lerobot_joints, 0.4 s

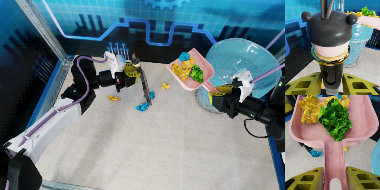R joints -2 94 93 -39 -43 -24, 438 -206 311, 57 67 -47, 72 -69 -11, 24. L joints -12 112 87 16 51 4, 504 64 288, 45 -89 -11, -89 -46 4, 23. Camera 174 -8 763, 45 7 -89, 13 -99 -1
{"right_j1.pos": -2.0, "right_j2.pos": 94.3, "right_j3.pos": 92.7, "right_j4.pos": -38.9, "right_j5.pos": -43.3, "right_j6.pos": -23.9, "right_grip.pos": 26, "left_j1.pos": -11.9, "left_j2.pos": 111.8, "left_j3.pos": 86.9, "left_j4.pos": 16.1, "left_j5.pos": 50.6, "left_j6.pos": 4.4, "left_grip.pos": 25}

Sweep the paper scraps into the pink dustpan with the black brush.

{"right_j1.pos": -2.7, "right_j2.pos": 98.1, "right_j3.pos": 109.9, "right_j4.pos": -45.5, "right_j5.pos": -23.7, "right_j6.pos": -12.3, "right_grip.pos": 0, "left_j1.pos": -16.8, "left_j2.pos": 122.6, "left_j3.pos": 96.8, "left_j4.pos": 18.9, "left_j5.pos": 40.1, "left_j6.pos": 3.6, "left_grip.pos": 0}
